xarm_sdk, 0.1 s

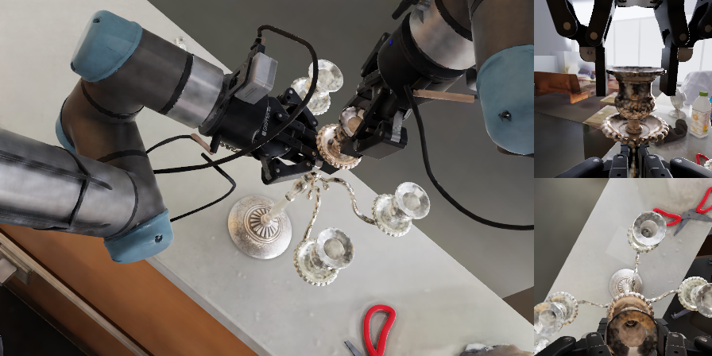R 415 -250 313, 0 0 -100, -100 -4 0, 51. L 414 -255 238, 0 -98 -21, -100 0 0, 13. Camera 0 -1 847, 50 -25 -83, 15 -92 36
right.set_servo_cartesian([414.6, -249.7, 313.3, -180.0, -0.1, -87.8])
right.set_gripper_position(492)
left.set_servo_cartesian([414.3, -255.4, 238.2, 179.6, -77.9, -89.9])
left.set_gripper_position(122)

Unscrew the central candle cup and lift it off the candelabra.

right.set_servo_cartesian([413.8, -249.5, 313.3, -180.0, -0.1, -70.3])
right.set_gripper_position(102)
left.set_servo_cartesian([414.5, -255.3, 238.2, 179.9, -77.9, -90.1])
left.set_gripper_position(1)
